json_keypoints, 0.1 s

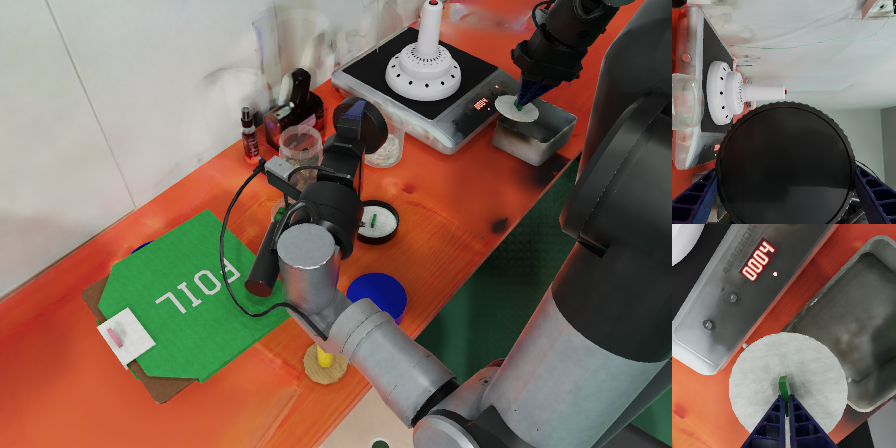R 258 -348 128, 29 -1 -96, -80 -55 -24, 5. L 397 -10 222, 42 -91 0, 0 0 100, 90. Camera 42 528 772, 38 -51 -77, -80 -59 0
{"right": {"points": [223.2, -347.4, 243.0, 268.1, -341.4, 131.2, 248.0, -355.3, 125.2]}, "left": {"points": [346.6, 98.8, 222.1, 397.2, -10.0, 277.1, 397.1, -10.0, 166.9]}}

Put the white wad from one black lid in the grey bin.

{"right": {"points": [209.4, -367.5, 227.4, 243.5, -387.6, 113.7, 226.5, -398.2, 112.2]}, "left": {"points": [346.6, 98.9, 222.2, 397.1, -10.0, 269.0, 397.0, -9.9, 175.2]}}
